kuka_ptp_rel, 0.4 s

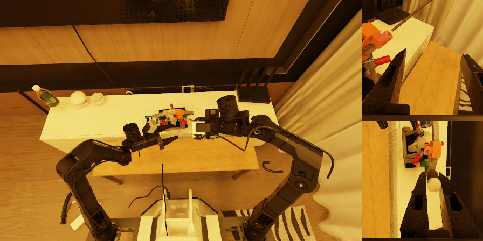R joints 55 80 -98 40 -15 -67, 343 -85 357, 46 59 -67, 82 1 57, 13. L joints -38 92 -41 -58 -32 9, 345 18 254, 35 -93 -5, -90 -36 24, 60. Camera 34 -14 982, 45 0 -89, -1 -100 0

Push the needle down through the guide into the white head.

R: PTP_REL {A1 -1.04, A2 0.45, A3 1.25, A4 -1.28, A5 1.00, A6 -0.85}
R: GRIP(0.0)
L: GRIP(59.9)
